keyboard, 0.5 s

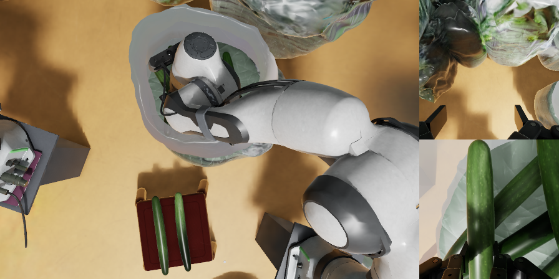R -41 990 162, -17 97 -15, 81 23 55, 33. L -453 543 361, 14 89 44, 94 2 -33, 88. Camera 1431, 6 100 3, 100 -6 0

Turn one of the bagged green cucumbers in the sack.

R> a1 w1 z20
